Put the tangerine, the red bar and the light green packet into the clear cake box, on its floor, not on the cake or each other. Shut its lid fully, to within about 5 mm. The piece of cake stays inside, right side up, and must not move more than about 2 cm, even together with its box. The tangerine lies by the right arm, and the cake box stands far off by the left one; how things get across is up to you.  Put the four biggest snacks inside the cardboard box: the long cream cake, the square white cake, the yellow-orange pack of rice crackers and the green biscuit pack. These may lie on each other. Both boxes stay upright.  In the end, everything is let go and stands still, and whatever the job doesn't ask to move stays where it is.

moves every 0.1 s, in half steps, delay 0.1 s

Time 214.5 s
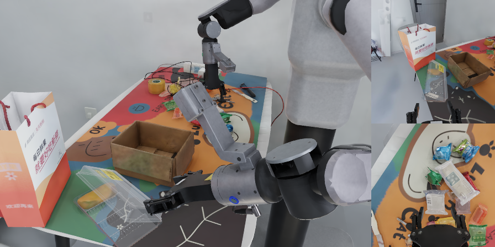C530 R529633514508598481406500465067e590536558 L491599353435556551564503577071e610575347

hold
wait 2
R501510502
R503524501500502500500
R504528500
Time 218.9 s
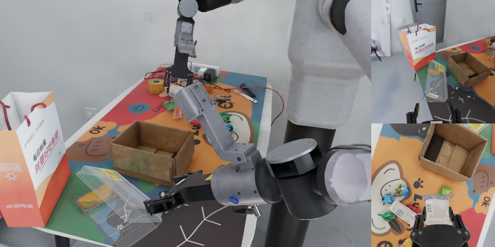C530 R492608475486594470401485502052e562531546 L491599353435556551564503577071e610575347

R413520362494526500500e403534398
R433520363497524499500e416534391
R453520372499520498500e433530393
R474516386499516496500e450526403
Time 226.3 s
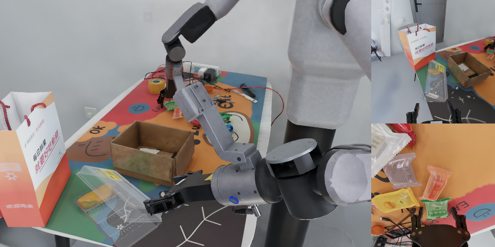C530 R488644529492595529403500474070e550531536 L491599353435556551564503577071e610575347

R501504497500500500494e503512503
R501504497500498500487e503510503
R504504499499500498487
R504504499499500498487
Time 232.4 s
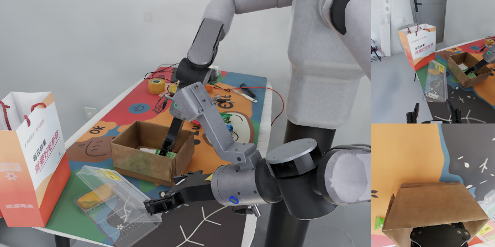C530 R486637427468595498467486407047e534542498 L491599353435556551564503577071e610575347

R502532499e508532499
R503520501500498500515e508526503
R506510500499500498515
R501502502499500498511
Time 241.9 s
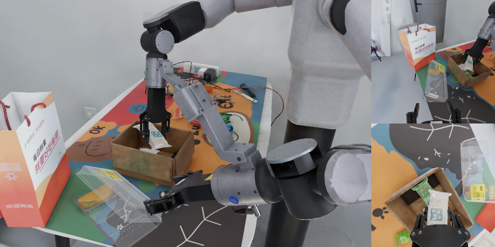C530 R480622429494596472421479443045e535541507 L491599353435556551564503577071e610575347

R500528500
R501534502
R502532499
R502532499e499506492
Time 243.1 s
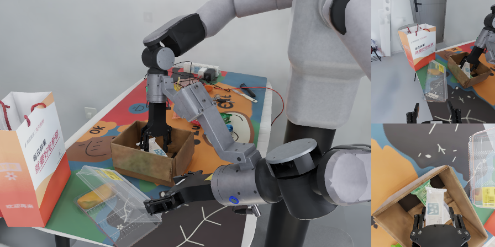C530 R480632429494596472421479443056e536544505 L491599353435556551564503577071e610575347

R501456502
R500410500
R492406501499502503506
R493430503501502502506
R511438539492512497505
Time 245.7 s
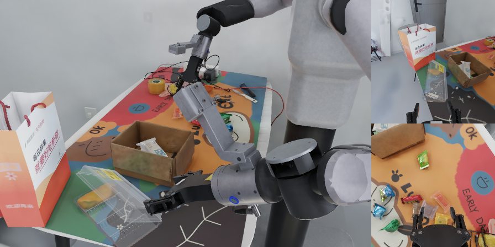C530 R504626514469591472434501575062e596543557 L491599353435556551564503577071e610575347

R575534585513526484500e549482505
R534512534506510493500e520492501
R509502507
hold
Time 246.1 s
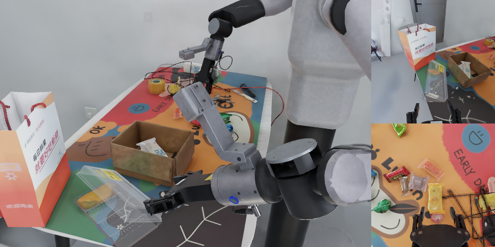C530 R516632529473595483447500585062e606540558 L491599353435556551564503577071e610575347

hold
hold
R502512499
R500524496499502498500
R499530492499504498500
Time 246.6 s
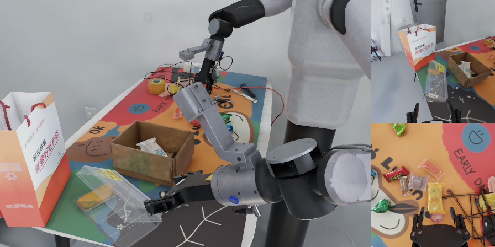C530 R516633529473595484448500585062e606540558 L491599353435556551564503577071e610575347

R499532492
R499532492
R498532494
R497532497
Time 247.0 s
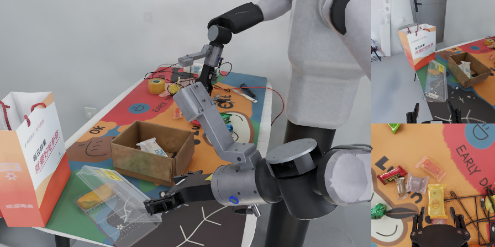C530 R515640528474595484449500586062e604544558 L491599353435556551564503577071e610575347

R497532497
R499524496
R499512496500500500494
R499504498500500500494
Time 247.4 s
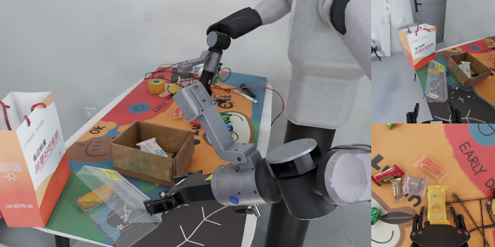C530 R515644527474595484449500586061e602546557 L491599353435556551564503577071e610575347

R500502500500498500487
R500502500500498500487
R499500498500500500487
R497500499500500500487
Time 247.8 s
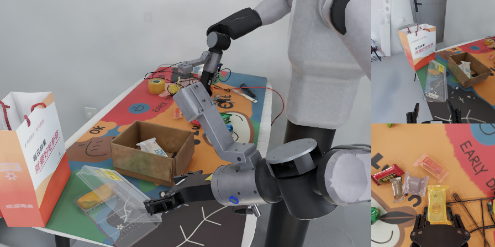C530 R515644528474595484449500586046e602546557 L491599353435556551564503577071e610575347

R497500499498500501487
R497500499498500501487
R498500501501500502487
R500500500500500500494
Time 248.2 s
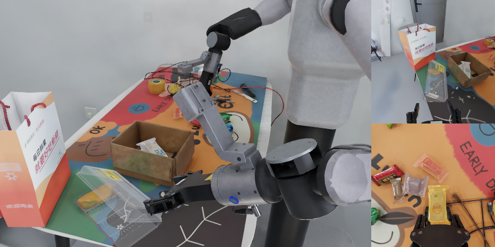C530 R515644527474595484449500586042e602546557 L491599353435556551564503577071e610575347

R502500499500500500494
R500464500500500500494
R500430500500500500504
R492406501
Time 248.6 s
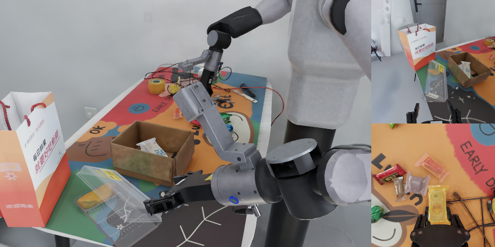C530 R516641527475595484449501586042e603544557 L491599353435556551564503577071e610575347

R493406503
R479414467498492505500
R465422432494486507500
R458426407490482506500
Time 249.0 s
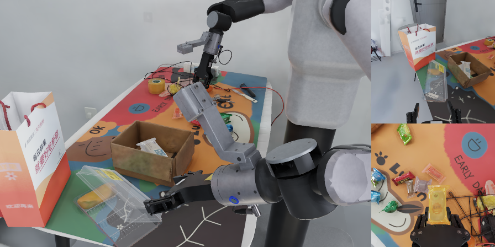C530 R513623521474595481445502583042e603540558 L491599353435556551564503577071e610575347

R457426405490480506500
R458424407490480508500
R457424409492480507500
R472452444495488504500e461490498
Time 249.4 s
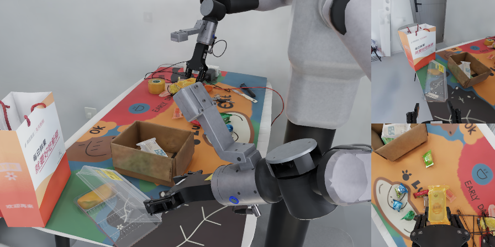C530 R507611505474593472436505576042e597541558 L491599353435556551564503577071e610575347

R485480478497496503500e483486500
R496496501
R497498503
hold
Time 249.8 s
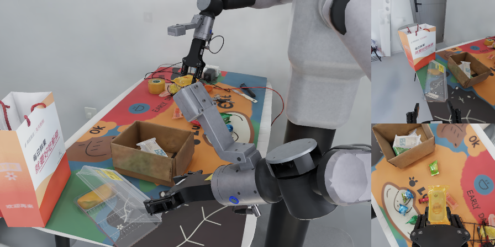C530 R505606500474592469433506574042e592540558 L491599353435556551564503577071e610575347

hold
R494500496501498502500e493500498
R480502480499494503500e476508494
R462506457496488501500e452516486
R450510431494482502500e429524476
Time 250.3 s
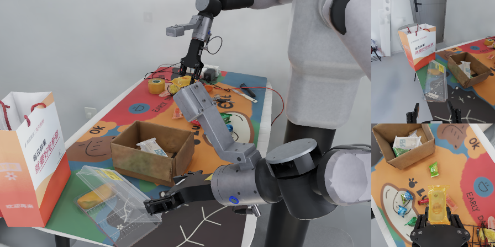C530 R502607498474591468431505572042e589541556 L491599353435556551564503577071e610575347

R440514411495478504500e412526465
R438516393495474504500e400526452
R438516378497470503500e393526438
R442514366499468503500e390522426
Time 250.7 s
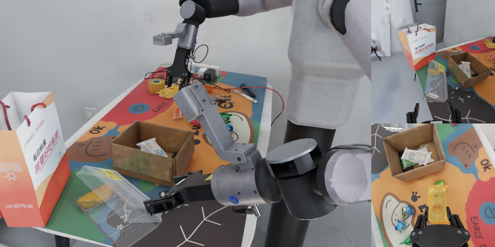C530 R489611478479590462419506558042e570546547 L491599353435556551564503577071e610575347

R450510358501468502500e393516417
R460508361503468503500e404508410
R471506368503470503500e416504410
R482504380505472502500e431500415
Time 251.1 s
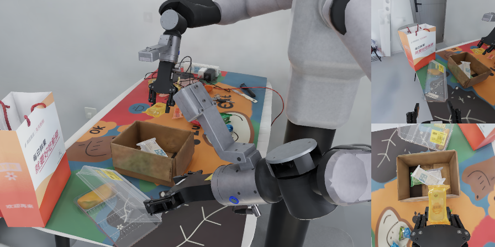C530 R482613455485590459409504542042e553549533 L491599353435556551564503577071e610575347

R488502402506476504500e447498424
R492500424504482505500e463496441
R497500454503488501500e478496464
R499500481e489498483
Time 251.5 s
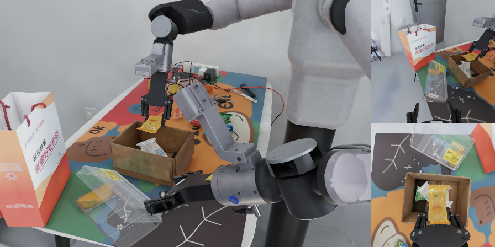C530 R480614436490591460404501527042e543549520 L491599353435556551564503577071e610575347

R499498496
hold
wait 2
R499510498
R499524498
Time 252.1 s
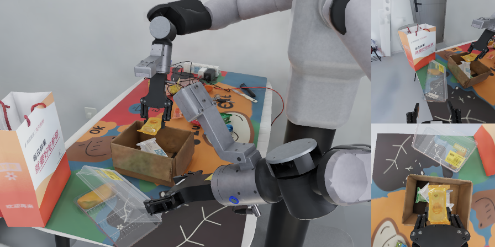C530 R479614436490591460404501527042e542549519 L491599353435556551564503577071e610575347

R502534499
R503536501
R502526499
R502526499
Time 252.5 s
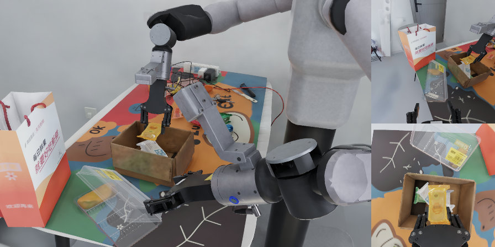C530 R479620436490591460404501527042e543552518 L491599353435556551564503577071e610575347

R501528497
R502534499
R504534499
R504528499
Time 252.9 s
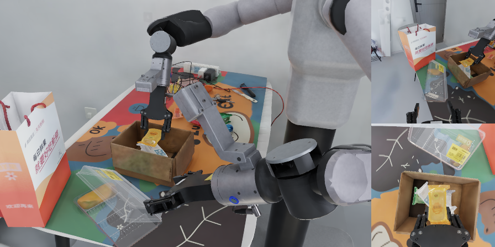C530 R479624436490591460404500527042e543553517 L491599353435556551564503577071e610575347

R502516499500500500514
R501506497500500500514
R502502499500500500510
hold
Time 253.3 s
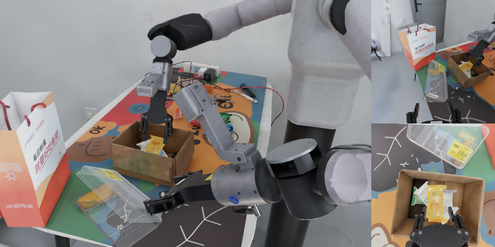C530 R479626436490591460404500527054e544555517 L491599353435556551564503577071e610575347

hold
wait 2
R500474500
R500446500
R496440500
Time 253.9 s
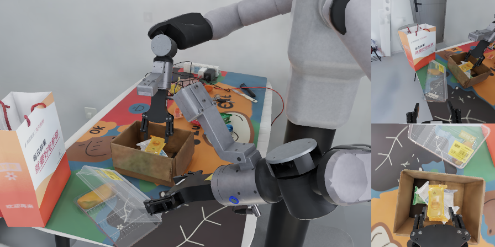C530 R480624436490591461404501527054e544554517 L491599353435556551564503577071e610575347

R496456500
R510450537501504502500
R525436572501506504500e529458575
R527428593505506507500e541450589
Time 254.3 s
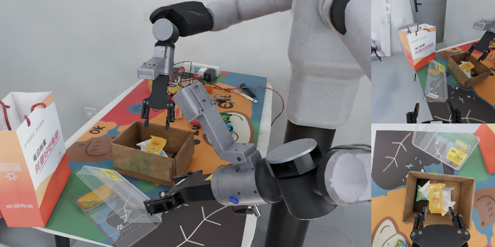C530 R482614439489591461404501528054e545549522 L491599353435556551564503577071e610575347

R526428597507506506500
R515454556
R502480521
hold
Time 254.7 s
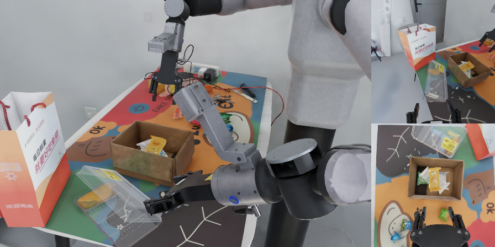C530 R486603454485592464405497531054e551542535 L491599353435556551564503577071e610575347

hold
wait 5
R497504514501500502500e507502508
R488516552501502504500e524502523
R481532608504504505500e547502544
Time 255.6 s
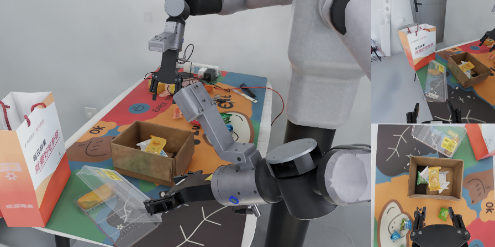C530 R485603456484592464405496531054e553542537 L491599353435556551564503577071e610575347

R484550667510508505500e570500561
R501564716514508503500e591496570
R534570751519506499500e609490572
R571572775526506494500e621486565
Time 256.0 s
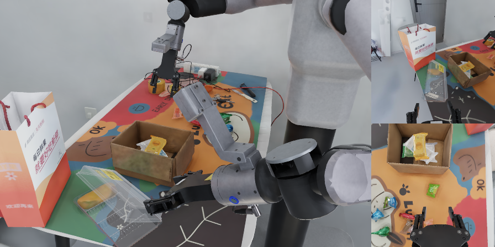C530 R484612489480593471406490532054e567541547 L491599353435556551564503577071e610575347

R610566777527504487500e628480554
R644558764529502480500e625476542
R660544741528500479500e616472529
R660528696523500476500e601474517
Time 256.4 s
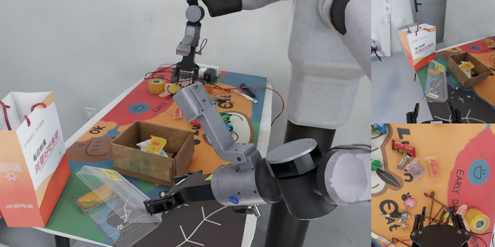C530 R506624542488599489405492529054e590537558 L491599353435556551564503577071e610575347

R637516647517502478500e578478509
R589510586510502488500e548486503
R540506536504500494500e522494500
R512504508
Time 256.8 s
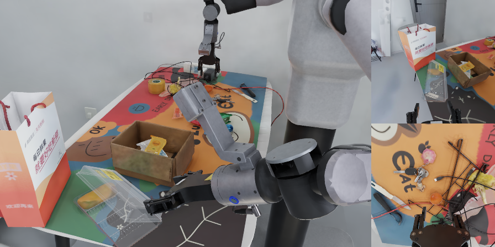C530 R528626567500600500404500529054e604533560 L491599353435556551564503577071e610575347

hold
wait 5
L496500506502500499500e496502500
L484502521508504499500e483508496
L468506544519508499500e466516489
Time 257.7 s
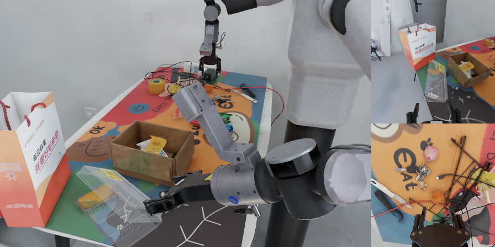C530 R529627568500600500404500529054e604533560 L490599354435556552564502577071e609576346

L453506567527512498500e447524486
L443506586532516494500e430528484
L436504602533520492500e413528480
L434502613534524489500e402524478
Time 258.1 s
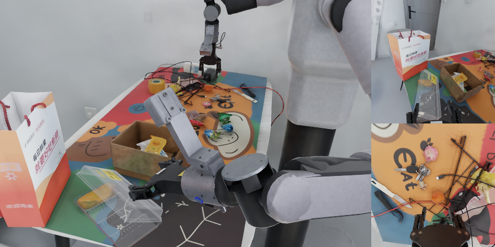C530 R529627568500600500404500529054e604533560 L481600368442546568570486570071e598580344

L434500617531526486500e391516477
L437502614527526481500e384506478
L442502606522526479500e380494477
L449506590514526475500e380482477
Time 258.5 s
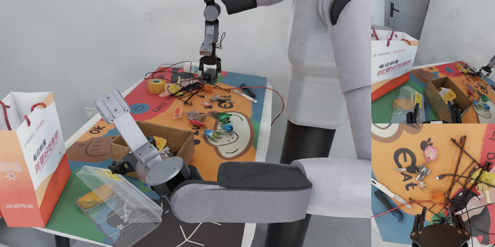C530 R529627568500600500404500529054e604533560 L469601391460534585578463551071e577582339

L451510568505522473500e383470478
L452510542498516473500e391458477
L451512517494510472500e402450478
L451514489490504474500e413442480
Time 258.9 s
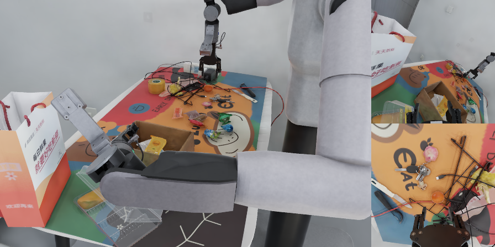C530 R529627568500600500404500529054e604533560 L460603403479536591575446539071e555576335

L450514465486498475500e426440479
L452510448483494479500e439440480
L455504438485490482500e452442482
L460500434488488485500e464448484
